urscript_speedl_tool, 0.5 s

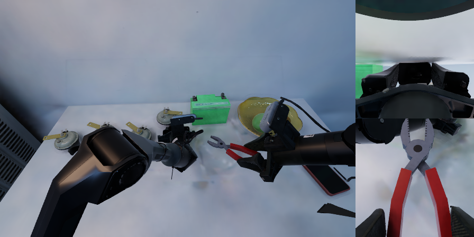R 162 378 233, -59 72 37, 55 1 84, 46. L -33 531 454, -16 45 88, -99 -3 -16, 53. Camera 548, -3 72 70, 100 4 0

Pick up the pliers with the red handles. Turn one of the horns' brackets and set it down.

speedl(in_tool([0.000, 0.000, 0.000, 0.00, 0.00, 0.00]), a=5) # right
rq_move(143) # right
speedl(in_tool([-0.012, 0.001, -0.014, 0.00, -0.01, 0.02]), a=5) # left
rq_move(37) # left
